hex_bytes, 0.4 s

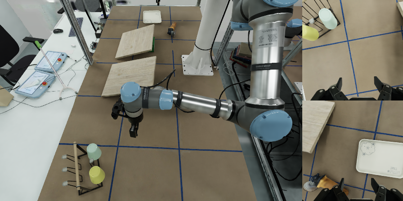R 63 775 1837, -1 100 -7, -15 7 99, 78. L -79 746 348, 1 100 0, 20 0 98, 87. Camera 1000, -1 82 57, 100 1 0

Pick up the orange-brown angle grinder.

78173E87683E7E76FD1D080080080080080080001F
